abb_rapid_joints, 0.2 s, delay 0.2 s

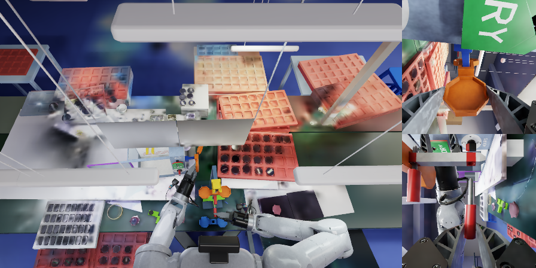R joints -40 -28 -29 -102 123 6 52, 222 -30 151, 18 98 -1, -1 0 -100, 13. L joints 111 -71 -74 -114 -107 3 -6, 434 69 233, 91 -41 6, -2 11 99, 56. Camera 30 56 1284, 49 0 -87, 1 -100 1
T_ROB_R: MoveAbsJ [-39.6,-27.9,-29.3,-102.3,123.2,6.0,52.2], vmax, fine, tool0;
T_ROB_R: g_MoveTo 13.3;
T_ROB_L: MoveAbsJ [110.8,-70.7,-73.9,-113.6,-106.7,3.1,-5.8], vmax, fine, tool0;
T_ROB_L: g_MoveTo 55.8;

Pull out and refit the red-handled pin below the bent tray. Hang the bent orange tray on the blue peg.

T_ROB_R: g_MoveTo 0.0;
T_ROB_L: MoveAbsJ [112.6,-71.9,-74.1,-114.5,-105.1,0.1,-6.4], vmax, fine, tool0;
T_ROB_L: g_MoveTo 14.8;
